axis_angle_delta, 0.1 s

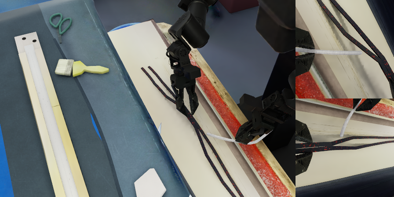R 334 47 95, 0 54 -84, 100 0 0, 21. L 199 201 55, 40 -19 -90, -48 -88 -3, 9. Camera 806 777 1233, -24 -59 -77, -93 38 0

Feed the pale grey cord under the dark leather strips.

right rotation: 0.59 -0.78 -0.22 0.1; gripper: 1.1
left position: -0.7 -0.6 -1.0; rotation: -0.46 0.53 0.72 1.4; gripper: 0.0
